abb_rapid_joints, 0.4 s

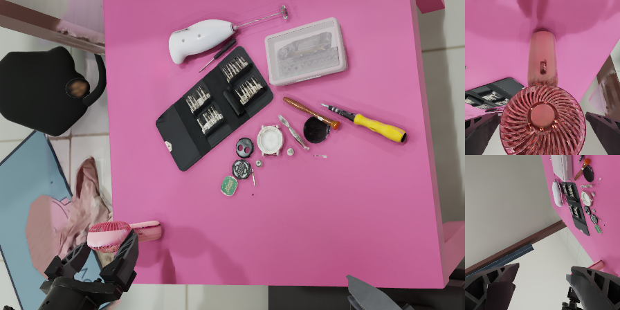R joints -130 -69 76 -83 96 38 35, 164 -56 194, 61 77 -17, -45 17 -87, 49. L joints 133 -35 -60 -92 125 22 -21, 181 349 110, 71 5 -71, -10 99 -3, 77. Camera 290 -201 701, 3 50 -87, 2 -87 -50
T_ROB_R: MoveAbsJ [-129.7,-69.1,76.1,-82.6,95.5,38.0,35.4], vmax, fine, tool0;
T_ROB_R: g_MoveTo 49.3;
T_ROB_L: MoveAbsJ [132.7,-35.1,-60.3,-92.1,124.6,22.2,-21.0], vmax, fine, tool0;
T_ROB_L: g_MoveTo 77.3;

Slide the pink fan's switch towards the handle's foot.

T_ROB_R: g_MoveTo 49.6;
T_ROB_L: MoveAbsJ [137.4,-30.5,-61.7,-98.0,122.6,22.7,-23.7], vmax, fine, tool0;
T_ROB_L: g_MoveTo 78.8;
